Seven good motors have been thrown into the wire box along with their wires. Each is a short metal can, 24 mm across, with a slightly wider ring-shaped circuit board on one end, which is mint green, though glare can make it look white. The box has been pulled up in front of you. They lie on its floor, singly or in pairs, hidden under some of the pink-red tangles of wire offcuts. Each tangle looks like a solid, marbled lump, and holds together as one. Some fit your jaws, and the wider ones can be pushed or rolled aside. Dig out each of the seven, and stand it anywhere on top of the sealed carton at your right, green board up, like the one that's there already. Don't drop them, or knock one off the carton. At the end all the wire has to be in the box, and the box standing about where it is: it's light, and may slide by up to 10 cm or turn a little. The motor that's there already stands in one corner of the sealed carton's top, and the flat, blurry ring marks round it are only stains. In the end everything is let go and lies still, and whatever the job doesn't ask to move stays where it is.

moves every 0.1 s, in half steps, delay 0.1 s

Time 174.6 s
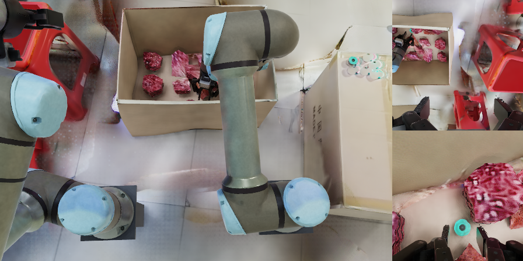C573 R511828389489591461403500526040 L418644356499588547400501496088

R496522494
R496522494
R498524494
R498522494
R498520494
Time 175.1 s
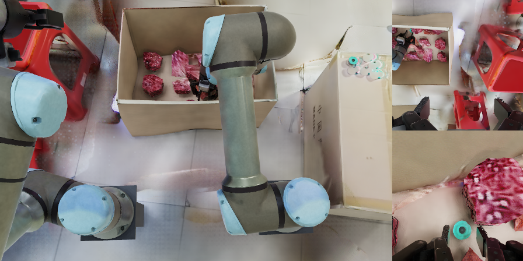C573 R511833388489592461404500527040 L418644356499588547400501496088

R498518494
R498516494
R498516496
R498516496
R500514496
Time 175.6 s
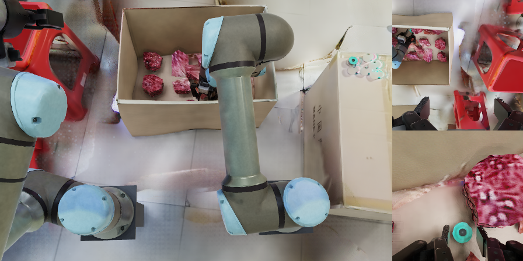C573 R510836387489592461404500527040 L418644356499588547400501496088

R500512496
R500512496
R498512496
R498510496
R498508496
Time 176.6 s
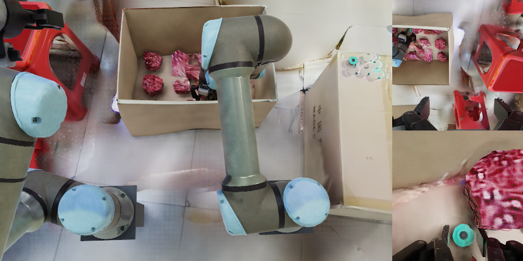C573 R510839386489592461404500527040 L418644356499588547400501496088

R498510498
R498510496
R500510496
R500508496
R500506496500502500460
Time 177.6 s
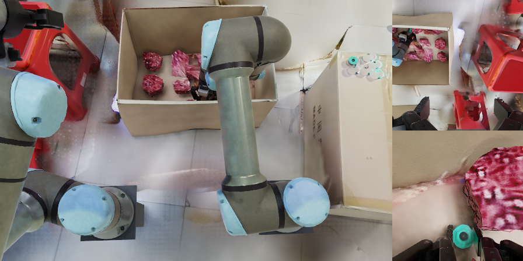C573 R510840386489592461404500527029 L418644356499588547400501496088

R500504498
R500504498
R500502498
R500502498
R500502498
R500502498
R500502498
R500502498
R500502498
R500502498
R500502498
R500502498
R502474502
R504444508
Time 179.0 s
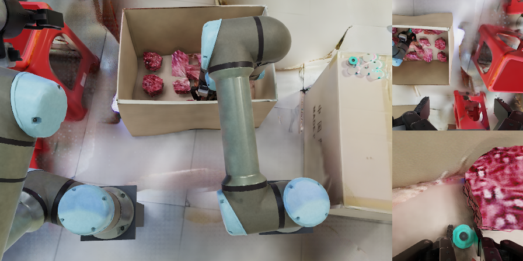C573 R510840386489592462404500527029 L418644356499588547400501496088

R511402519
R517382523
R533374516
R546378507
R564386498
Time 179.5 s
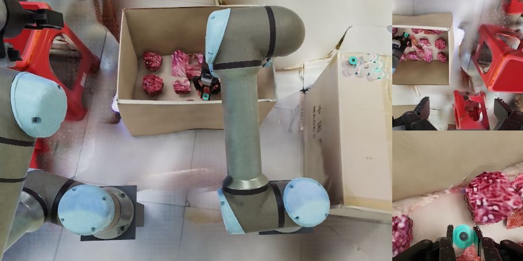C573 R514818389489592461404500527029 L418644356499588547400501496088

R570390494
R577394488
R577394486
R579398481
R581400477
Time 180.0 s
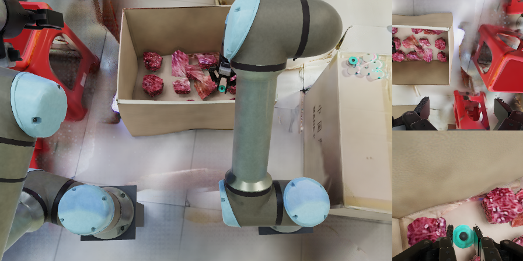C573 R528795387489592461404500527029 L418644356499588547400501496088

R584402471
R584402469
R584406465
R584408463
R584408461
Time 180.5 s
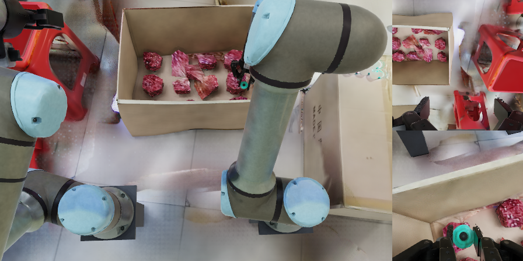C573 R547773380489592461404500527029 L418644356499588547400501496088

R584408461
R584408459
R586410459
R586408459
R584410459
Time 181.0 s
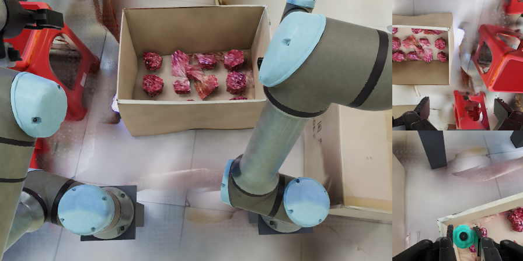C573 R569750370489592461404500527029 L418644356499588547400501496088

R584408459
R584410459
R578418464
R570426468
R541456482
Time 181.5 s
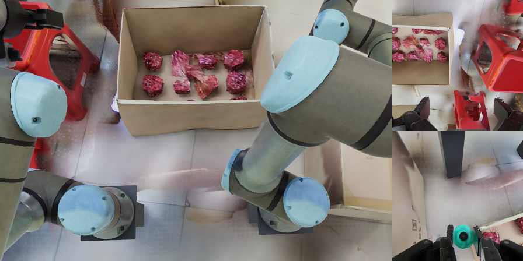C573 R586731361489592461404500527029 L418644356499588547400501496088

R516480493
hold
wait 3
R518504499
R567516490
R632532471
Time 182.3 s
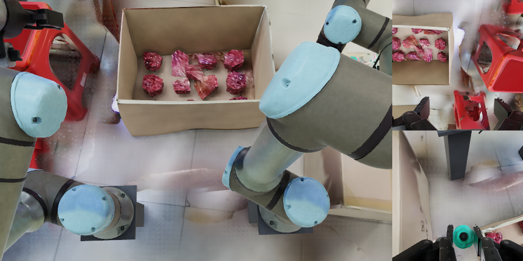C573 R593726359489592462404500527029 L418644356499588547400501496088

R681544444
R705550414
R705548390
R681544378
R641536386
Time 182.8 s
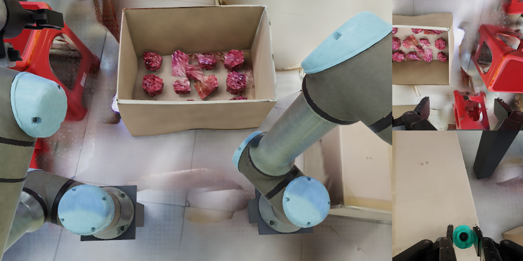C573 R630735345489592462404500527029 L418644356499588547400501496088

R587524419498500500490
R538512462
R507504490
hold
hold
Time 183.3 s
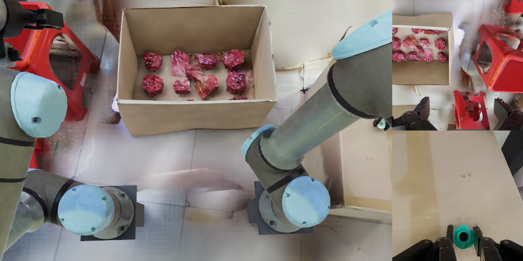C573 R649739330489592461404500527029 L418644356499588547400501496088

hold
R500504498
R500506500
R500506500
R500506500
R500506498
R500508498
R498508498
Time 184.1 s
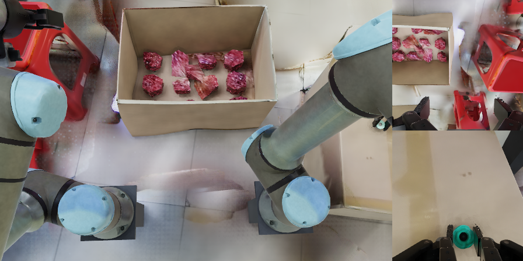C573 R649741330489592461404500527029 L418644356499588547400501496088

R500506500
R500506500
R500506500
R500506500
R498506498
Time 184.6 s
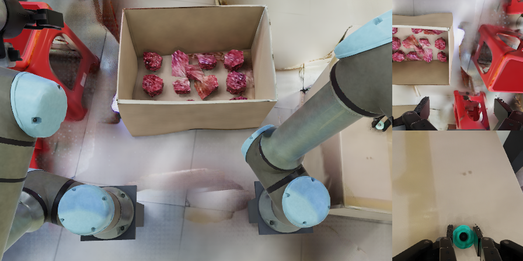C573 R649742330489592461404500527029 L418644356499588547400501496088

R500506498
R500506500
R500508500
R500500500
R500500500
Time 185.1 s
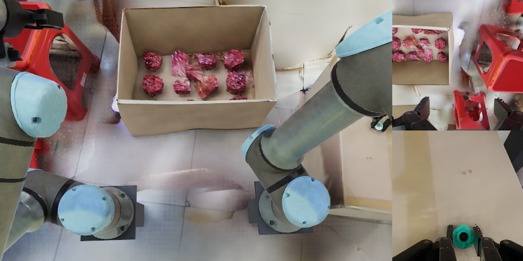C573 R649743330489591461404500527029 L418644356499588547400501496088

R498498500
R500496500
R500494500
R500496500
hold
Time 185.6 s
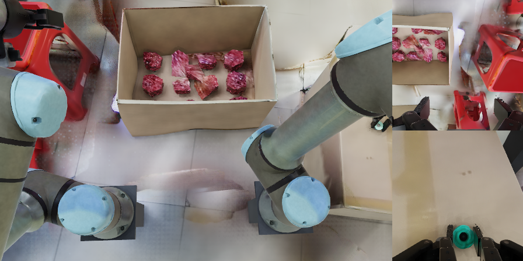C573 R649742330489591461404500527029 L418644356499588547400501496088

hold
hold
R502498500500500500517
R502498500500500500517
R502498500500500500517
R500500500500500500511
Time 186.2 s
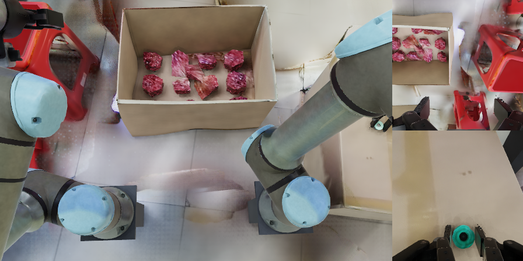C573 R649742330489591461404500527041 L418644356499588547400501496088

hold
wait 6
R500474500
R500450500
R494434506
R487440509
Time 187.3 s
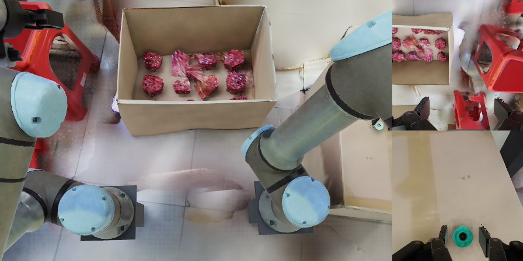C573 R649736330489591461404500527046 L418644356499588547400501496088

R471446520502492500460
R460450530504484500460
R437444544506474502460
R425440554508472502471
R416434559508470502488
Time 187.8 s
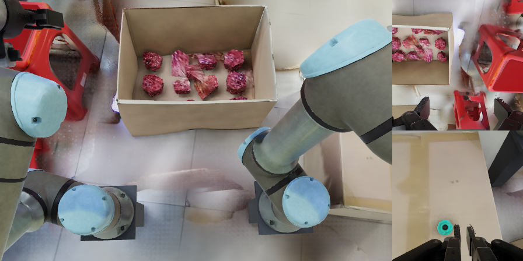C573 R640724336492592462401499516009 L418644356499588547400501496088

R418434559508472502494
R418434559508472502500
R418434559508472502500
R416434561508472502500
R416434559506472502500
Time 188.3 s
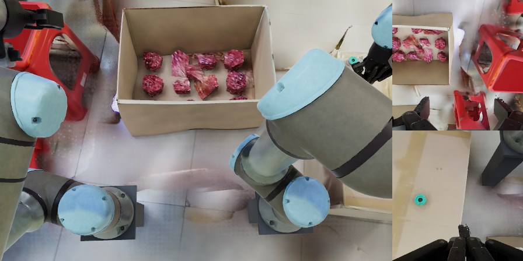C573 R621709350499595467400496494000 L418644356499588547400501496088

R427442554506474502500
R437448546506478502500
R464470526504488502500
R483488511
hold
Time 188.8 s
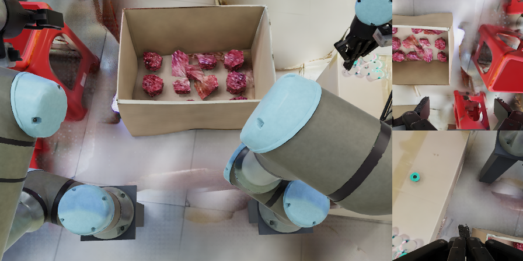C573 R608697360502596472403496477000 L418644356499588547400501496088

hold
R499506510500496500500
R496520540502488500500
R489542586506476500500
R477566629510466503500
R456592666512454505500
R429618690514446505500
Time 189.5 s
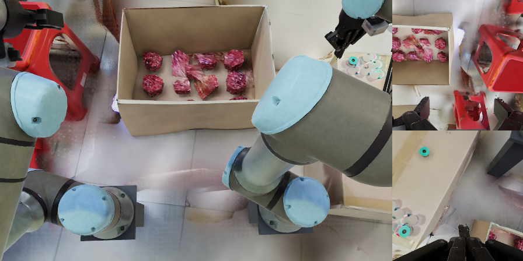C573 R605706377506597476408496462000 L418644356499588547400501496088

R396646706516438505500
R360670706518434505500
R324692696518430507500
R379628617510454505500
R362638600510454505500
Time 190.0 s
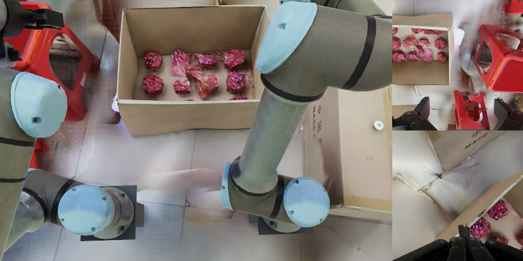C573 R577741422509599493437501422000 L418644356499588547400501496088

R328662594512446503500
R343644579510454503500
R345644549510456505500
R326656536512452505500
R346638527510458505500
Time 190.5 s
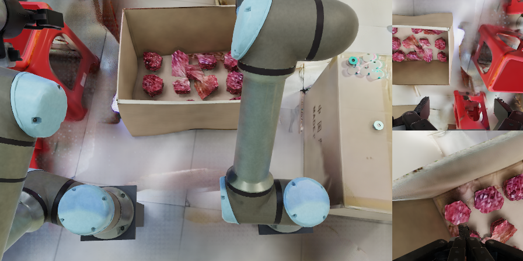C573 R549767437508600503463506407000 L418644356499588547400501496088

R359626506508462502500
R360626492508462504500
R327656480510454505500
R375616475508466502500
R423574480506480502500
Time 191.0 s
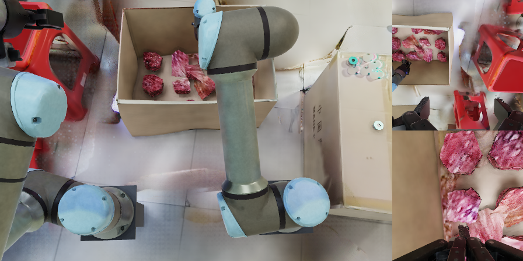C573 R507804439500599514501514401000 L418644356499588547400501496088

R469532490502492500500
R492510496
hold
R500504498
hold
